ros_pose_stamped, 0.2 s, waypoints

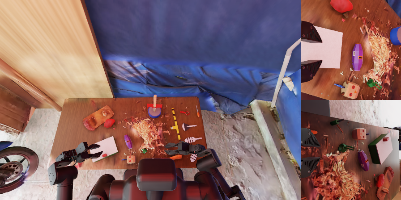R 243 -96 112, 7 73 -67, 100 -9 2, 22. L 239 376 148, 32 -47 -82, -87 -49 -6, 37. Camera 64 8 1268, 45 1 -90, -1 -100 -1
right_pose: {position: {x: 0.2431, y: -0.0963, z: 0.1120}, orientation: {x: -0.672, y: -0.621, z: -0.302, w: 0.267}}
right_gripper: {position: 0.0223}
left_pose: {position: {x: 0.2389, y: 0.3763, z: 0.1477}, orientation: {x: 0.819, y: -0.490, z: 0.270, w: 0.128}}
left_gripper: {position: 0.0371}

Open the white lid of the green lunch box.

right_pose: {position: {x: 0.2197, y: -0.0735, z: 0.1055}, orientation: {x: -0.637, y: -0.662, z: -0.280, w: 0.279}}
right_gripper: {position: 0.0218}
left_pose: {position: {x: 0.2164, y: 0.3804, z: 0.1317}, orientation: {x: 0.812, y: -0.520, z: 0.230, w: 0.131}}
left_gripper: {position: 0.0367}
